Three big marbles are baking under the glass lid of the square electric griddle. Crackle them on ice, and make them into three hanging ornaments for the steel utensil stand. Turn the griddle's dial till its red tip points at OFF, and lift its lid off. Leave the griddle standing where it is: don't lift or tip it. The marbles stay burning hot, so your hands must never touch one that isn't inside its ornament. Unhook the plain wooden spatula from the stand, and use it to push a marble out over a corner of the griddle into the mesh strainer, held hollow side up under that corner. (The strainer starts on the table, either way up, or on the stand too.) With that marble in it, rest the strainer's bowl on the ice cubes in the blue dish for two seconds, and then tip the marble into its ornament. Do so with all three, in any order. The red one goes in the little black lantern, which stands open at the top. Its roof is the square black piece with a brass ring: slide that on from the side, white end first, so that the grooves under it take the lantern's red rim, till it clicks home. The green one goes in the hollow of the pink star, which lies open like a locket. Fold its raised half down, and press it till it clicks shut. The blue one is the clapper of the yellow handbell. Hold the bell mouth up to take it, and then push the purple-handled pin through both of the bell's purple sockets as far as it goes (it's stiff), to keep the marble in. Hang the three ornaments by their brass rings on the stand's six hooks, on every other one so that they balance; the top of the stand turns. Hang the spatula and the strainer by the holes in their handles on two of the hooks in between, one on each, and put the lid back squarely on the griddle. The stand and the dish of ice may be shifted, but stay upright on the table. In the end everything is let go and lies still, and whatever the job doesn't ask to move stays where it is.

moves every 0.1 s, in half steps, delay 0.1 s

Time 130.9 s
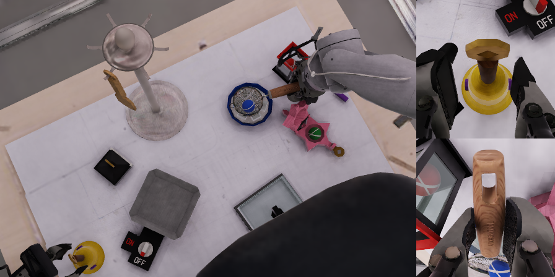C577 R548775339483598513528518406022e614678286 L434764245567553553562500422040e416670168

hold
hold
hold
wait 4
L500500500499502502460
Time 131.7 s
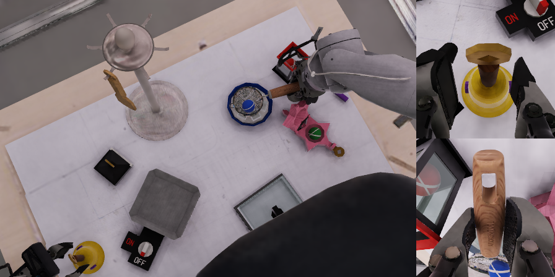C577 R548775339483598513528518406022e614678286 L434765245567553553562500422040e417670168

L500500500499502502460
L502498501500500500474
L501498498500500500487
L500498500500500500487
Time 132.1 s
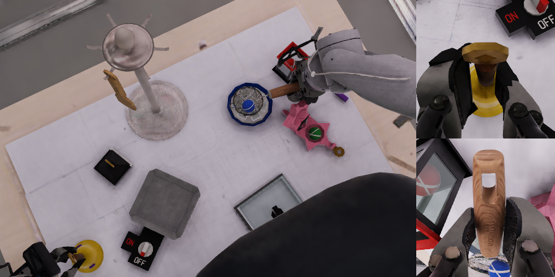C577 R548775339483598513528518406022e614678286 L434765245566553552561501421014e416670168

L500498500500500500487
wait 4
L500472500
L500448500
L501436503495496496490
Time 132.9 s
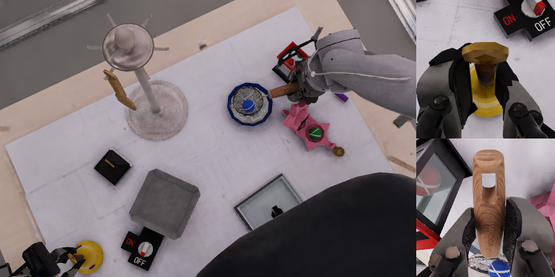C577 R548775339483598513528518406022e614678286 L434760245566554552562500421014e415667166

L505440503490494493490
L519450511484490486490
L529460518478484481490
L543466522475484477490
